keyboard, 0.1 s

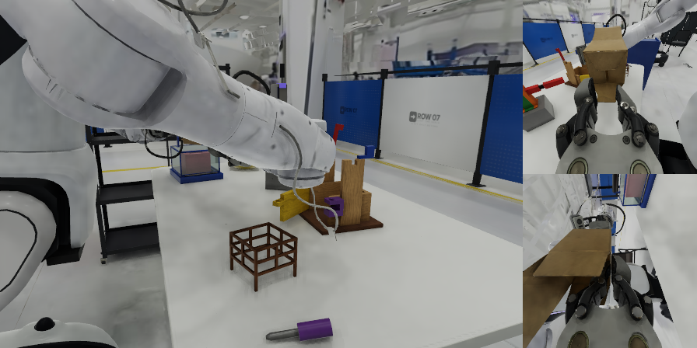R -91 112 714, -63 7 77, 3 100 -7, 2. L -178 84 815, 62 -9 -78, -79 0 -62, 31. Camera 267, 0 24 97, 100 0 0

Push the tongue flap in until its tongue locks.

R> x2 L> a2 w2 x1
